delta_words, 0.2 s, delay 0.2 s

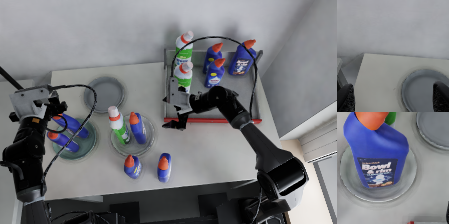R -4 755 314, -70 71 3, 2 -3 100, 93. L -365 628 310, -21 47 86, 97 0 23, 65. Camera 974, 0 92 39, 100 0 0

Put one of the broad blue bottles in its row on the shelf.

R left 23 down 10 near 7 tipnear 1 ccw 4 tipright 2 open 1 L right 0 tipaway 0 open 1
